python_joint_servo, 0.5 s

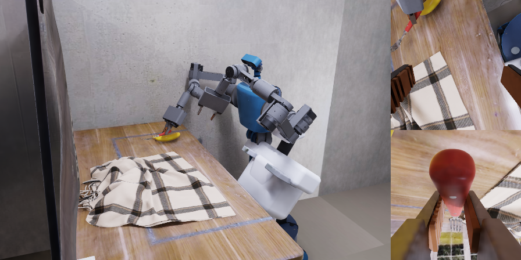R joints 14 73 -90 -115 -70 59, 520 -118 87, 59 21 -78, -33 94 0, 15. L joints -50 62 -90 -129 76 44, 362 101 234, 22 -50 -84, -87 28 -40, 68. Camera 994 1676 771, -32 -88 -34, -94 34 0
right.servo_j([0.240, 1.269, -1.564, -2.007, -1.216, 1.024])
right.gripper.move(0.015)
left.servo_j([-0.875, 1.080, -1.570, -2.248, 1.327, 0.767])
left.gripper.move(0.068)

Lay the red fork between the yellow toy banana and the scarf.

right.servo_j([0.215, 1.334, -1.633, -2.101, -1.327, 1.227])
right.gripper.move(0.000)
